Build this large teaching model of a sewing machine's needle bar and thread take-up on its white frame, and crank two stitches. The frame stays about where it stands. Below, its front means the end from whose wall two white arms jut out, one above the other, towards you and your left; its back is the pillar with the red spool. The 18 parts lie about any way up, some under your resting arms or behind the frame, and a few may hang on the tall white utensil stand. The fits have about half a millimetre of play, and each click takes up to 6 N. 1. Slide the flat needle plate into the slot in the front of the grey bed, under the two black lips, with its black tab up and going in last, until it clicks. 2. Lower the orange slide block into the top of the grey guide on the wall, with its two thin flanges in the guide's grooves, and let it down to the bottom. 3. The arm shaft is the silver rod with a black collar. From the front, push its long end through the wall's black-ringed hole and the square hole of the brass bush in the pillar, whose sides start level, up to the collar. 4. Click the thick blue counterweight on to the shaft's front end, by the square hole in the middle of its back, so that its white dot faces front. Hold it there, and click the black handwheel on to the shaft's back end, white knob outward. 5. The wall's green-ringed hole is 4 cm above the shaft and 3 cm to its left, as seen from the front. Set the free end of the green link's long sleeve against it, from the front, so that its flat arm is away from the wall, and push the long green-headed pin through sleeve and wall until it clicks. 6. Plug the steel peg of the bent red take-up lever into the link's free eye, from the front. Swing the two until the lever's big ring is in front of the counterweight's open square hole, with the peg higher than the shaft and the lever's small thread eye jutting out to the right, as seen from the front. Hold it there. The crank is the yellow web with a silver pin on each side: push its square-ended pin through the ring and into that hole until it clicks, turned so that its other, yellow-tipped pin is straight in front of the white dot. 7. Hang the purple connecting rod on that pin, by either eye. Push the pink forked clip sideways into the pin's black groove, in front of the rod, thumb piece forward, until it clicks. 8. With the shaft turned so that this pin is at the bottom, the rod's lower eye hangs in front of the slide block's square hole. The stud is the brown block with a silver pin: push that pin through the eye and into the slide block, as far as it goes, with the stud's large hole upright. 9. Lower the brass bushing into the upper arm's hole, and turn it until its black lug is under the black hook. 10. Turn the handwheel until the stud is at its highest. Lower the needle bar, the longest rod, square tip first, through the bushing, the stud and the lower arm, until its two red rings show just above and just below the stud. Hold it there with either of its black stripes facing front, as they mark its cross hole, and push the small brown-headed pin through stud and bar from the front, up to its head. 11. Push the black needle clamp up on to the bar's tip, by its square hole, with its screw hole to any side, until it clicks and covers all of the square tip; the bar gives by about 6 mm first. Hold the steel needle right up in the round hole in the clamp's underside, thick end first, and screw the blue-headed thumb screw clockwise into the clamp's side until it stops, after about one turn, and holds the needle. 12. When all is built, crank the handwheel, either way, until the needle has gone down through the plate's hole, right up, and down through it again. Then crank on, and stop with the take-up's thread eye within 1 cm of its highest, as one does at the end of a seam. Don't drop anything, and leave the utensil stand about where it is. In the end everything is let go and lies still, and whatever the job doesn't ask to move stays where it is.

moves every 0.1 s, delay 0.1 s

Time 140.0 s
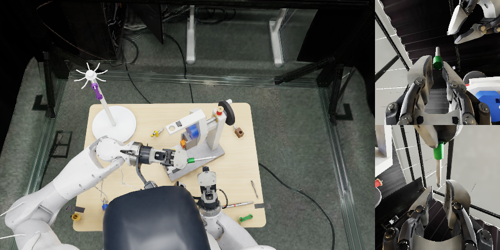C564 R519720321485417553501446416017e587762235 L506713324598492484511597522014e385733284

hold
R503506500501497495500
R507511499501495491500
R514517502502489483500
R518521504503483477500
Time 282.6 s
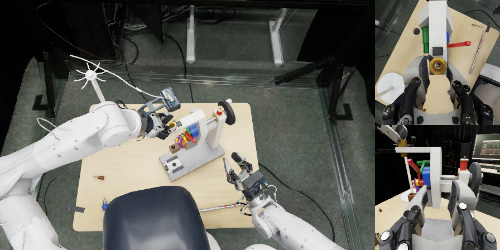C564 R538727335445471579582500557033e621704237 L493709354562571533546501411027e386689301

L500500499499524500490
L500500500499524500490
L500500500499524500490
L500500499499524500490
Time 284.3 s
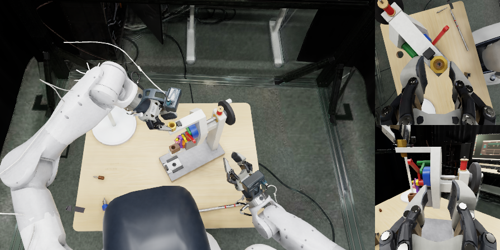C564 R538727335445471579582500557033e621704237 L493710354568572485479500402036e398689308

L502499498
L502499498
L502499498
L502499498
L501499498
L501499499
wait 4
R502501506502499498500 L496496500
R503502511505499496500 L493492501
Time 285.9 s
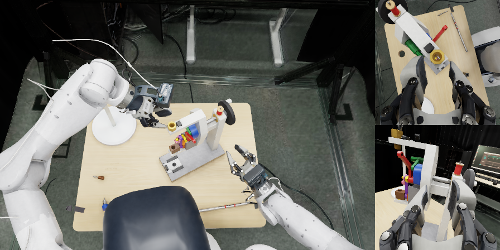C564 R542729345435469570576474559033e621707245 L487703354574567493489502401036e388689301

R524506540519497481506 L480509478506477483500
R524507540519497480506 L482518475508478482500
R523506539520497480505 L482528476509482483500
R522505539520497481500 L483533479509485483500
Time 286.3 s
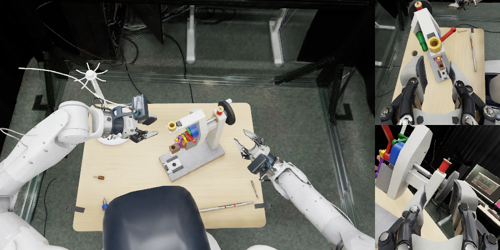C564 R550732359422472556560438551038e619711257 L479707347586543527524512404036e369697281

R519505538519497481500 L482539485508489483500
R518505537519497480500 L481542489507493484500
R515504537520497481500 L479548498504498484500
R513504537520498481500e481513537 L477551504502502484500e501524488
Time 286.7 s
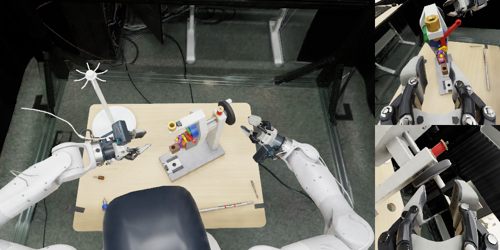C564 R557735373412481544535413534039e614714272 L472720344591515539536517408036e361704265

R507504535520497481500e478512536 L473554513500505483500e508536502
R503503535520497482500 L472553518498508482500
R492503531517498483500 L473549522496510483500
R485500527515498485500 L475544523495510485500
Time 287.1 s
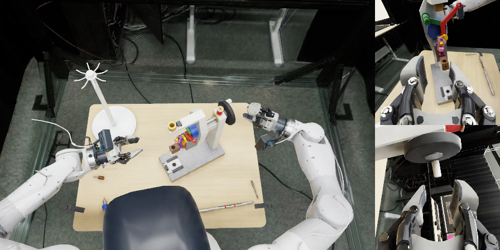C564 R557738384407494537511401512039e607717285 L464736348596494528529510405036e365715266

R482500517509499491500 L478536521496508487500
R483499511504500497500 L480531517496507489500
R490500504 L488518511498503494500
R495500501 L495508507
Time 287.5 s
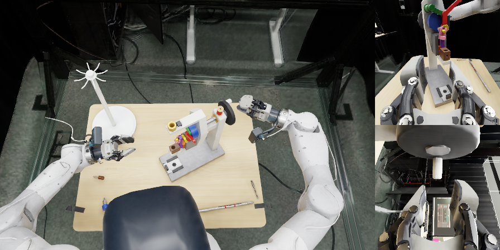C564 R551738390406500535500400501039e602716291 L456749354596478516517500401036e375728275

hold
hold
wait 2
R497501501
R493501502
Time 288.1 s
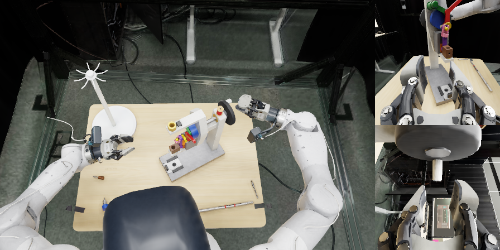C564 R551738391407501536500400501039e602716292 L456750355596477517517500401036e376729277

R489500503
R487500504
R488500504
R493501502
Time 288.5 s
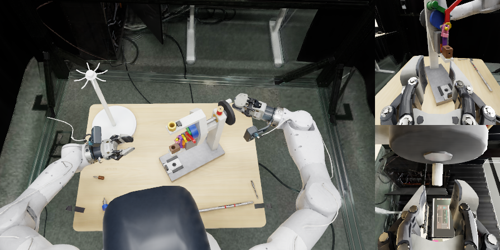C564 R546738392407500536500400501039e601716293 L456750355596477517517500401036e376729277

R495501501
R494501502
R492500502
R492500502
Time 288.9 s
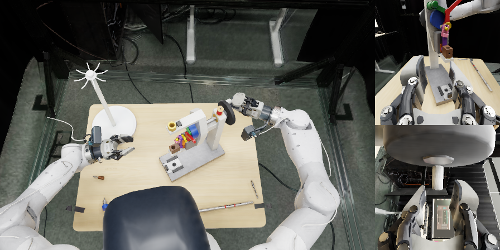C564 R544738393407501536500400501039e600716294 L456750355596477517517500401036e376729277

R493500502
R495501501
R497501500
hold
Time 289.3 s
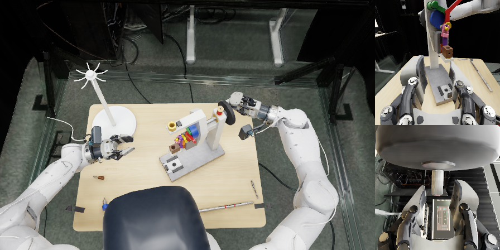C564 R543738394407500535500400501039e600716294 L456750355596477517517500401036e376729277

R499500500500499500495
R499500500500499500495
R500500501500500500492
R500500501500500500492
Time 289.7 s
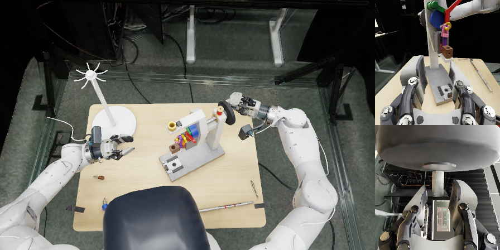C564 R542738393406501535500400501034e599716295 L456750355596477517517500401036e376729277

R500500501500500500492
R500500500500500500492
R500500500500500500492
R500500500500500500492
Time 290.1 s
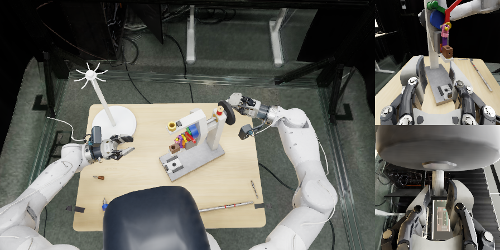C564 R542738394406501535500400501024e599717295 L456750355596477517517500402036e376729277

R500500500500500500492
R500500500500500500492
R500500500500500500492
R500500500500500500495
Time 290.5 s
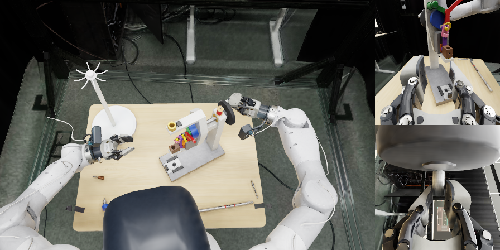C564 R542738394406501535500400501017e599717295 L456750355596477517517500402036e376729277

R500500500500500500495
R500500500500500500506
hold
hold
